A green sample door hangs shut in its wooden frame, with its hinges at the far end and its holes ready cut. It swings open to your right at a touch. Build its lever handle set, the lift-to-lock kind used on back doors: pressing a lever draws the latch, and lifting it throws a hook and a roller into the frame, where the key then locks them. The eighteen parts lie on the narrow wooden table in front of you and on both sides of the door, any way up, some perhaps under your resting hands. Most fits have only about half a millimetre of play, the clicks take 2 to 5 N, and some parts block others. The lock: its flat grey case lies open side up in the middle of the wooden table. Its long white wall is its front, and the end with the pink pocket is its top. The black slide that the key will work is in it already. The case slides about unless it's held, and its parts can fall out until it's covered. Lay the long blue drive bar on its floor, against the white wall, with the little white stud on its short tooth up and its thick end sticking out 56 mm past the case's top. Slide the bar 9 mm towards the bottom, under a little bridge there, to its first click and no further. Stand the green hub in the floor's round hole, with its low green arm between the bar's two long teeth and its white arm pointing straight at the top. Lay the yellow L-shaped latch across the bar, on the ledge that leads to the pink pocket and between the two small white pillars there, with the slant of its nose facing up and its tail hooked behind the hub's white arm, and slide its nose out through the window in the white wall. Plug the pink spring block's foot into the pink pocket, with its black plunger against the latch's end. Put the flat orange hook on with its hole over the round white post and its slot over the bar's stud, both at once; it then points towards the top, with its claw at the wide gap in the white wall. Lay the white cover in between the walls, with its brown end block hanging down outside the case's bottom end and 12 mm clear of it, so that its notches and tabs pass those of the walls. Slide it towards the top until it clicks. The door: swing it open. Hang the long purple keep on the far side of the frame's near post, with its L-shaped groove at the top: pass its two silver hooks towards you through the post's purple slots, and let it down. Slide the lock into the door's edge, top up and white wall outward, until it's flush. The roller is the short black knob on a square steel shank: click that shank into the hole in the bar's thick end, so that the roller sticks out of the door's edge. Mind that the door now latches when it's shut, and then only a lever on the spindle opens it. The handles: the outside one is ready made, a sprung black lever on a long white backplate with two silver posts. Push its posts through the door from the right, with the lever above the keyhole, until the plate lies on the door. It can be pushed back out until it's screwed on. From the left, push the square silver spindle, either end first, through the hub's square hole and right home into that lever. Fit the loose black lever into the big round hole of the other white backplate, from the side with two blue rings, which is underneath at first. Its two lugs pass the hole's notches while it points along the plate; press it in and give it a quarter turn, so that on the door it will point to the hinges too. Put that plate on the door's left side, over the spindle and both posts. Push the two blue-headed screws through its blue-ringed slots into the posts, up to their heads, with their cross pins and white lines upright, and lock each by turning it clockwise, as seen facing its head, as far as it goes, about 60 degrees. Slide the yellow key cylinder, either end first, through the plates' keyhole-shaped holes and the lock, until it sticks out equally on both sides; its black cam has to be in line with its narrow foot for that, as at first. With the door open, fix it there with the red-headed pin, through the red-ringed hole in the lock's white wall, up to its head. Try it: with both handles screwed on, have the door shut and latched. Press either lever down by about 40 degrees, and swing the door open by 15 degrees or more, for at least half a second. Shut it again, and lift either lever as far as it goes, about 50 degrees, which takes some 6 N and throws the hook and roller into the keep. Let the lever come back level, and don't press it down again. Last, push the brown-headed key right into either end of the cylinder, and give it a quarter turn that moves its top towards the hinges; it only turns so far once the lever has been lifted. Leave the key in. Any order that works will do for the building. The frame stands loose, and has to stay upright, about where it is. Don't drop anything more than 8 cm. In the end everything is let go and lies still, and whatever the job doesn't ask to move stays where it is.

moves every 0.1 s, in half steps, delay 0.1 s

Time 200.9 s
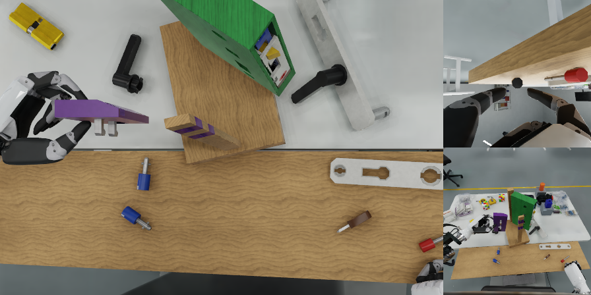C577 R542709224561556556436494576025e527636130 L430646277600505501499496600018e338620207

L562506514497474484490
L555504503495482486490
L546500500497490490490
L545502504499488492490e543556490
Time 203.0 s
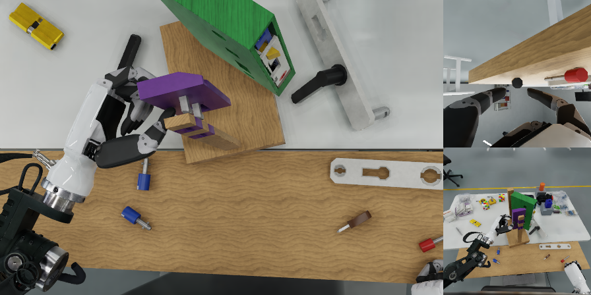C577 R542709224561556556436494576025e527636130 L452647279597492522478500598018e360647199

hold
hold
hold
hold
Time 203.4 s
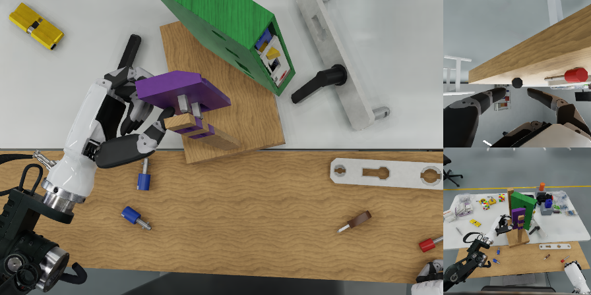C577 R542709224561556556436494576025e527636130 L452647280597492522478501598018e363649196

hold
hold
hold
hold
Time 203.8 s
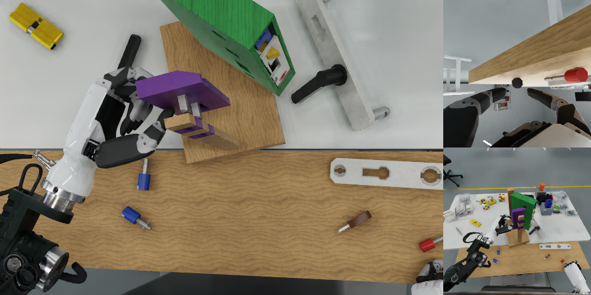C577 R542709224561556556436494576025e527636130 L452648280597492522478501597018e364650194

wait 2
L500502498
L502502498498500498490
L502500498496500496490
hold
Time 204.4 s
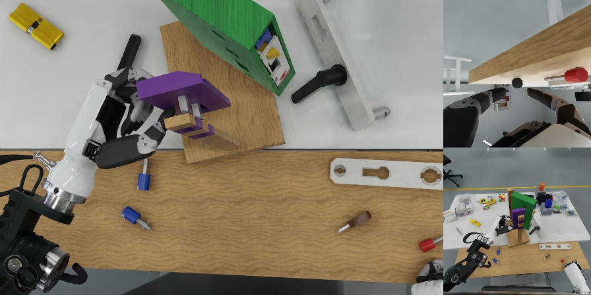C577 R542709224561556556436494576025e527636130 L452648279597492522478503597018e364650194

L500498498
L502498496
L501498494
L501500494
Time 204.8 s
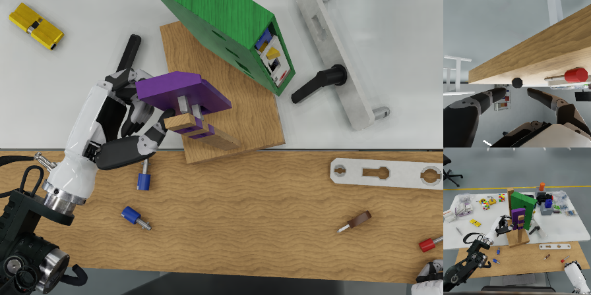C577 R542709224561556556436494576025e527636130 L452648279597491523478503597018e364650194

L501500494
L501500494
L503500494
L503500494
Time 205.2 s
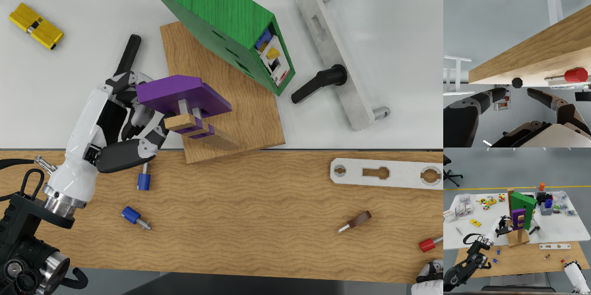C577 R542709224561556556436494576025e527636130 L452648278597491523478503597018e364650193

L501500494
L501500494
L501498492
L503498490
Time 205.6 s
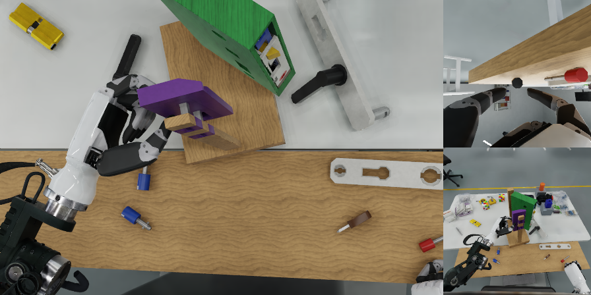C577 R542709224561556556436494576025e527636130 L452648277597491523477503597018e364650192

L503500488
L505500486
L507502485e507504483
L507502485e507504483
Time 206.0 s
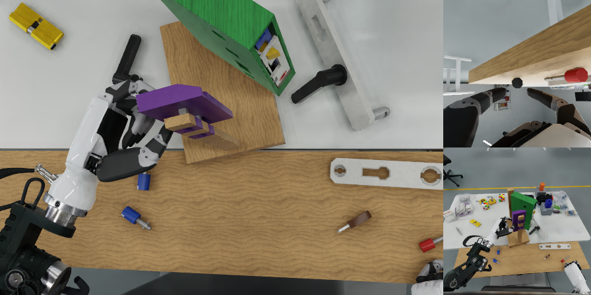C577 R542709224561556556436494576025e527636130 L452647275597491523477502597018e364650191

L505502488
L500500500500500500490
L500500500
hold
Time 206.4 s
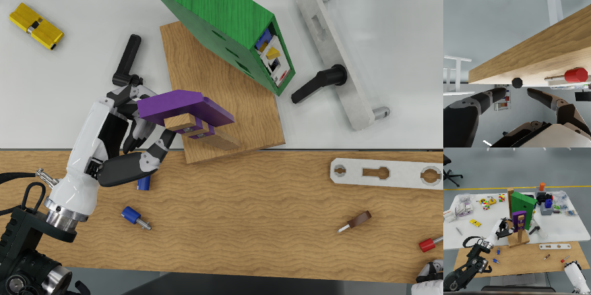C577 R542709224561556556436494576025e527636130 L452647274597491523477503597018e364651189

hold
L500500498498502498490
L502502498
L502500500500502498490
L502500500498504498490
L502502498
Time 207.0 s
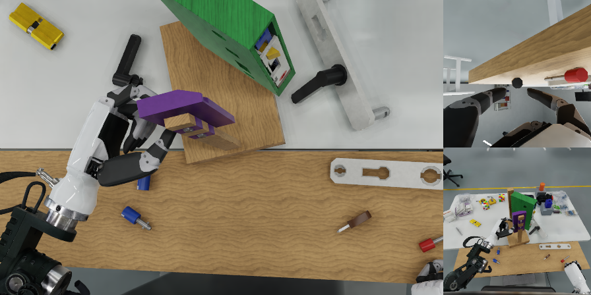C577 R542709224561556556436494576025e527636130 L452648274597490522478504598018e364651189

L502502498498504496490
L502500496
L501500494
L503500494
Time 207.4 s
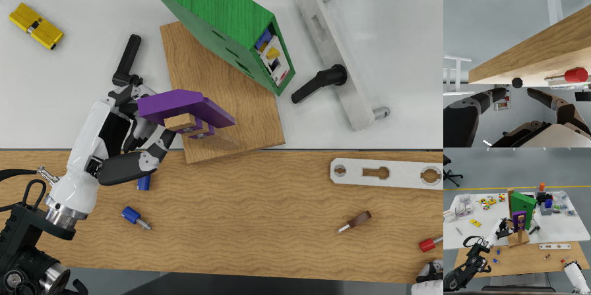C577 R542709224561556556436494576025e527636130 L453648274597489521479505598018e364651189

L502500496
L502500496
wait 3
L502502498
L502504498502502500490
L502506500
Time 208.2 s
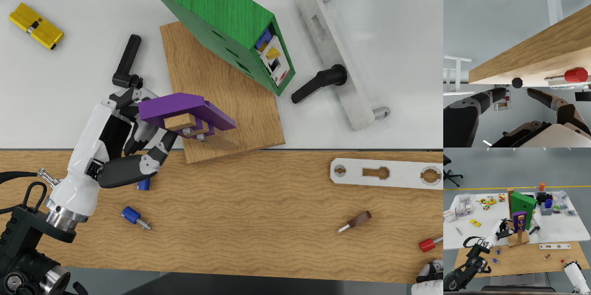C577 R542709224561556556436494576025e527636130 L453648273597489520480504598018e364651189

L502510500
L500512500
L500514500
L502514500
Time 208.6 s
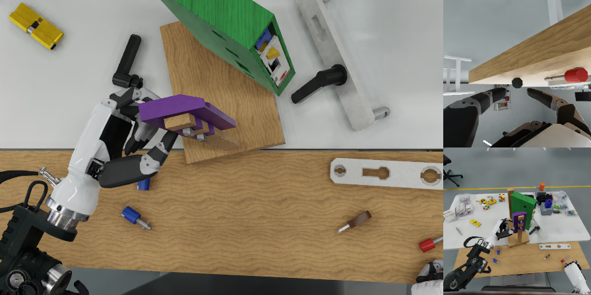C577 R542709224561556556436494576025e527636130 L453648273597488520481503598018e364651189

L500510500
L500500500500500500490
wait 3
L500502500
L500504500498500502490
L500506500
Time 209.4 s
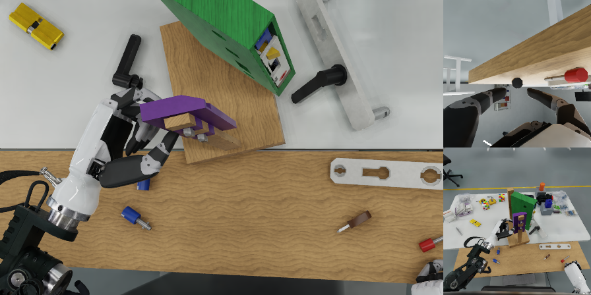C577 R542709224561556556436494576025e527636130 L453649273597489520481504598018e364651189

L500508500
L500510500
L500510500
L500508500
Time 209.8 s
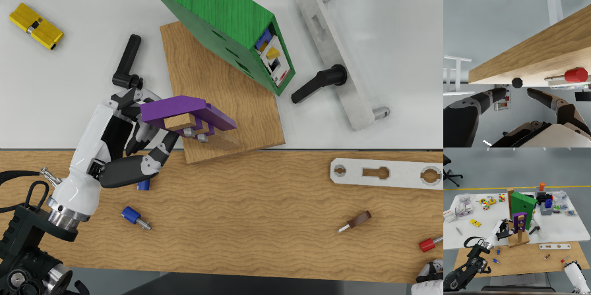C577 R542709224561556556436494576025e527636130 L453649273597488519481503598018e364651189

L500508500
L500508500
L500508500
L500508500
L500508500
L500508500
L500508500
L500508500
L500506502
L500506502498502500490
L500504502
L500506502
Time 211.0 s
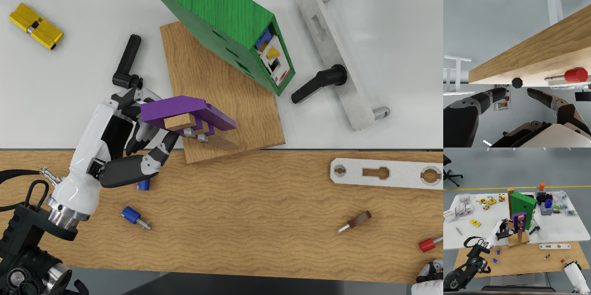C577 R542709224561556556436494576025e527636130 L453649273598488519482503598018e364651189

L500508502
L500508502
L500508500
L500508500
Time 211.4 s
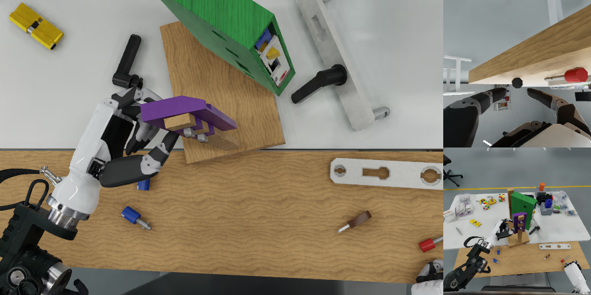C577 R542709224561556556436494576025e527636130 L453649273598488519482503598018e364651189

L500508502
L500508502
L500508500
L500508500
L500508502
L500508500
L500506500500498500490
L500506500
L500506500498496500490
L500504498498494500490
L500504498
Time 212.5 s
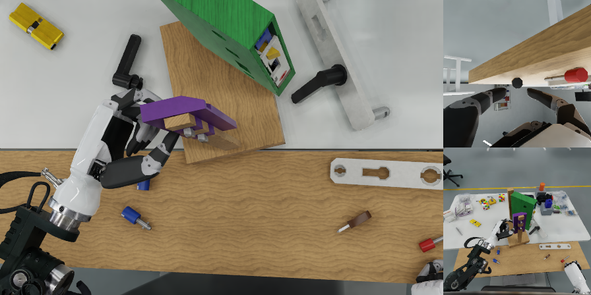C577 R542709224561556556436494576025e527636130 L453649273597488521479503598018e365651188

L500506500
L500508500
L500506500
L500506500
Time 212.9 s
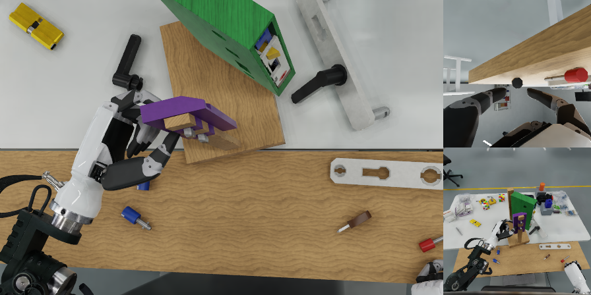C577 R542709224561556556436494576025e527636130 L453649273597487522479503598018e365651188

L500506500
L500506500
L500506500
L500506500
L500506500
L500506500
L500506500
L500506500
L500506500
L500504502498502502490
L500506502
L500508500
L500508500
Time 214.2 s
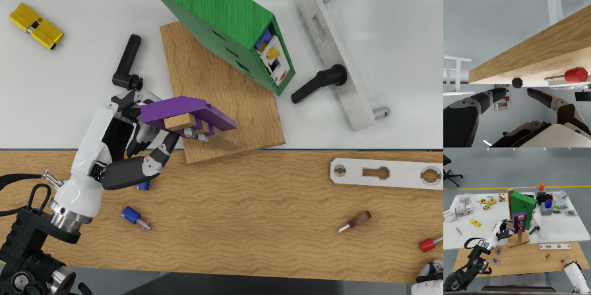C577 R542709224561556556436494576025e527636130 L453649273597488521479503598018e365651188

L500506500
L500506500
L500506500
L500506500
L500506500
L500506500
L500506500
L500504500
L500502500
L500502500500500500520
L500502500500500500520
L500502500500500500512
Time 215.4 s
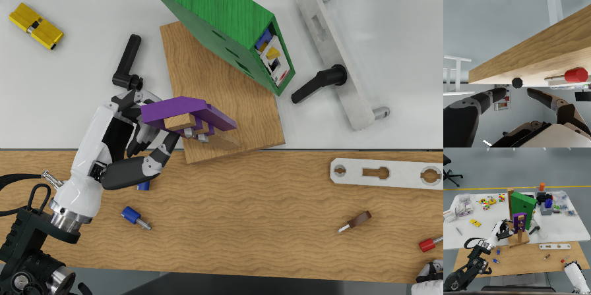C577 R542709224561556556436494576025e527636130 L453649273597488521480503598025e365651188

hold
hold
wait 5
R506504503
R511508509
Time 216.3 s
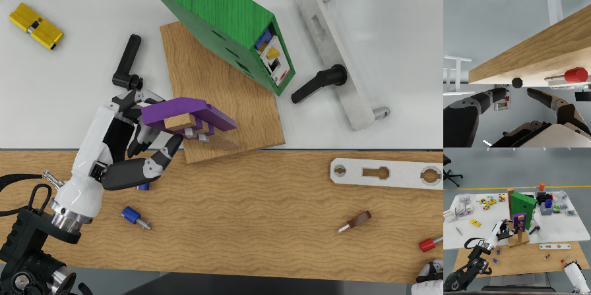C577 R542709224561556556436494576025e527637131 L453649273597488521479503598026e365651188

R511506509
R509504509
R509506507e491508507
R511506507e491508507
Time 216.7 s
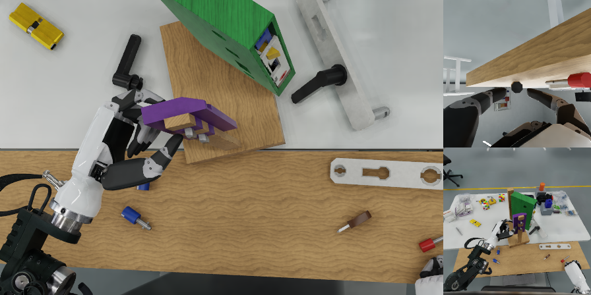C577 R545710226562555556436494576025e527638132 L453649273597488521479503598026e365651188

R503508506
R505504506
R504504504500500500488
R504504502498502500488
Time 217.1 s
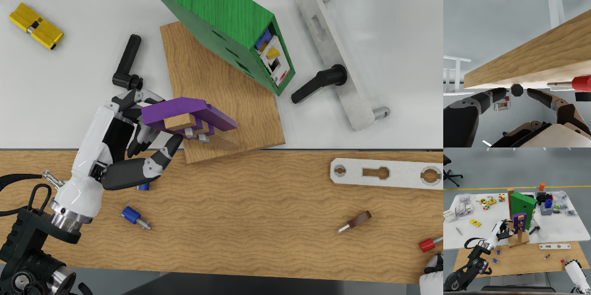C577 R545712227561556556436494576018e527639133 L453649273597488521479503598026e365651188

R502502502500502500485
R502500500500500500490
R500500500500500500491
R500500500500500500491
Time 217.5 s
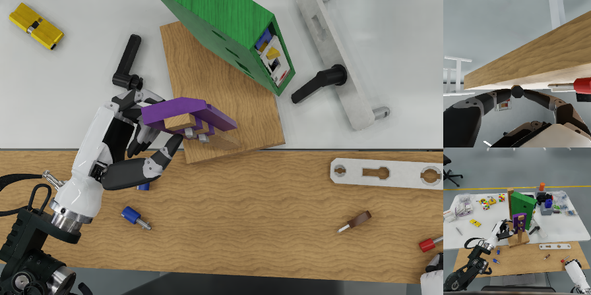C577 R545712227561556556436494577013e527639133 L453649273597488521479503598026e365651188

R500500500500500500491
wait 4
R498470502500498498491 L498500500
R495440507498496496491 L494502499
R498452502 L496502498
R482472518497488488491 L492500499
R467474539494478478491 L486500497
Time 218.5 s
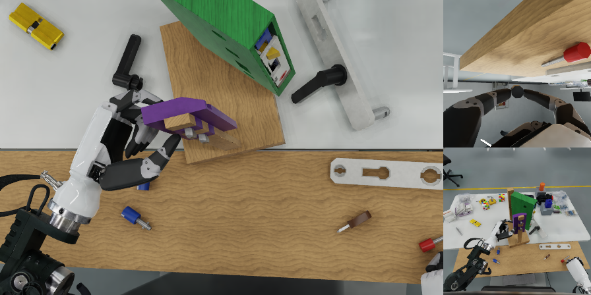C577 R543704229562554557432499574013e528636130 L452650273597488521479504598026e364651187

R473476537497482486491 L488500497
R475478538497482486491 L473500492
R464480547494476478491 L455500488
R475482538499484486491 L467502493
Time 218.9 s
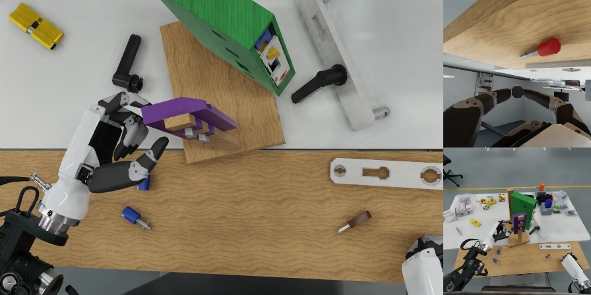C577 R536700237559549564422512562013e531636132 L446650272597488521479503598026e361649186

R475480538499484486491 L490500497
R464480547494476478491
R477480538499482486491
R479478536500484482491
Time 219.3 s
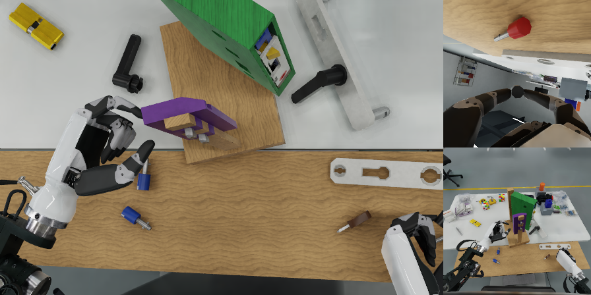C577 R531697244556545570417522552013e535638137 L444650272597488521479503598026e359648184

R466478543496478474492
R463468552499478472492
R468464549501480468492
R470466543503482466492
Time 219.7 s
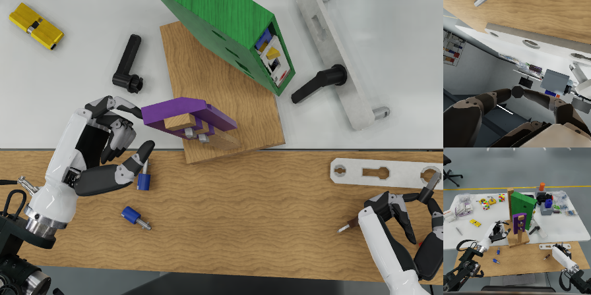C577 R524693252553536577417542537013e537640143 L444650271597488521479503598026e359648184

R472464541505484465492
R473466535505486467492
R475466532507488467492
R476466528507490465492
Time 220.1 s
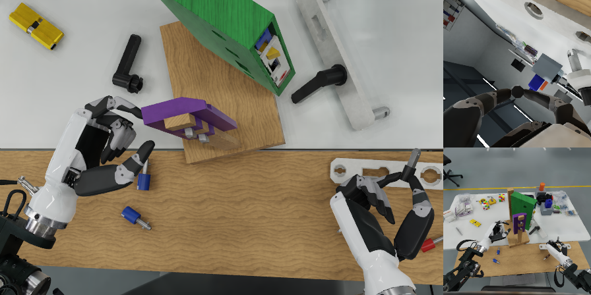C577 R519687258552520583428562530013e538643150 L444650271597488521479503598026e359648184

R478466526507490465492
R480466522509492467492
R484468520511494465492
R484468518511494465492
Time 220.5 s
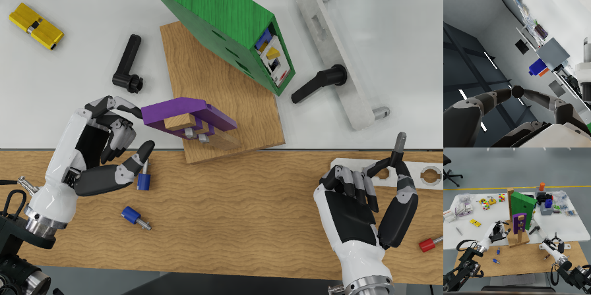C577 R516681262550501587445578530013e538645154 L444650271597488521479503598026e359648184

R483470516511494467492
R485470513511494467492
R487472513511494465492
R487472513511496465492e474514504
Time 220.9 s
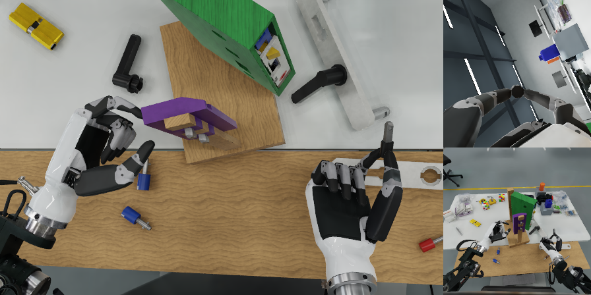C577 R513675265543482588466587535013e536647158 L444650271597488521479503598026e359648184

R487474513511496465492e468516499
R483480508507496467492
R485480507507494467492
R487474513509494465492e478510502
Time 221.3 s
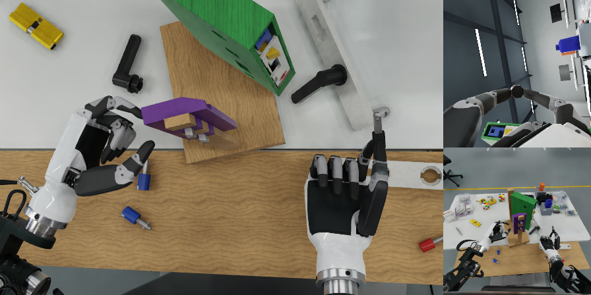C577 R510669267533465588488591541013e532649159 L444650271597488521479503598026e359648184

R487476513511494463492e472510497
R483482508507496469492
R485482509507496467492
R487474513511494465492
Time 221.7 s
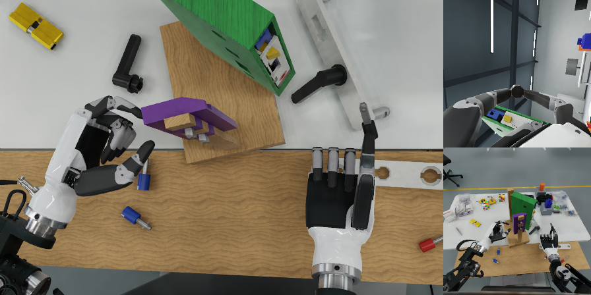C577 R508663270518451585511587548013e529650160 L444650271597488521479503598026e359648184

R487474513511494463492e484506499
R489474511509494463492e477506494
R482486506505496467492
R487480509509496465492
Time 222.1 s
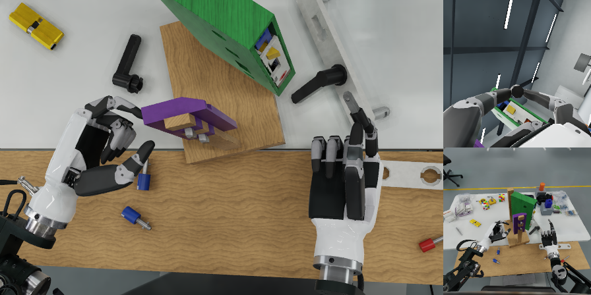C577 R505657272500442582532577555013e528651162 L444650271597488521479503598026e359648184

R487476513511494465492
R489474513509494463492e496502504
R489474513509494463492e490504499
R487482509507496467492
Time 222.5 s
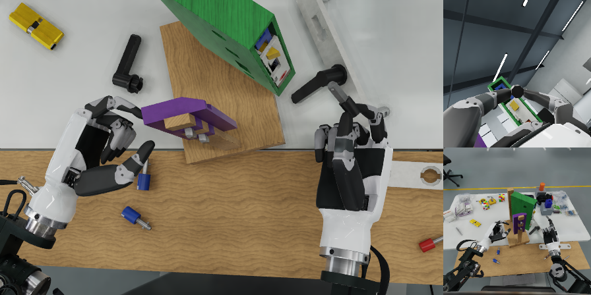C577 R502651275480438576548562562013e529651164 L444650271597488521479503598026e359648184

R489480511509496465492
R489474513511494463492
R491474513511494463492e507498507
R491474513510494461492e502500504
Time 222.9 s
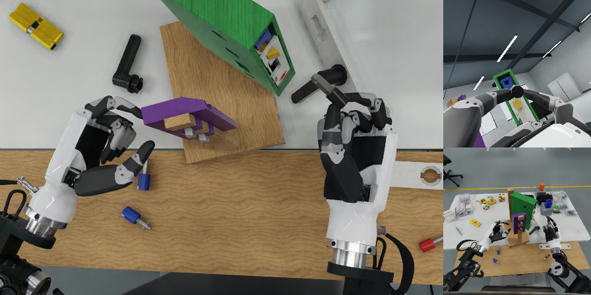C577 R500644277461441570560541569013e532650167 L444650271597488521479503598026e359648184

R487480509507496465492
R491476511509496465492
R489472511511494463492
R487472515511494463492e518492518
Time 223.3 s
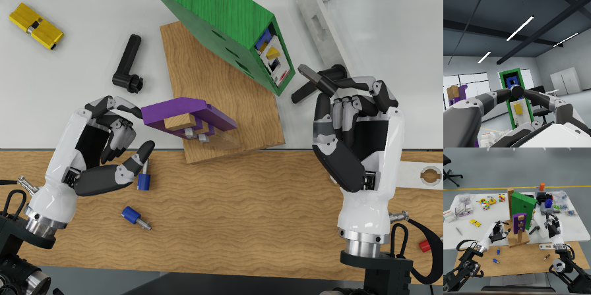C577 R497640279444449565566520573013e534649169 L444650271597488521479503598026e359648184

R485472515509496467492e507496515
R489484509504498482492
R489492509503498492492
R485498511
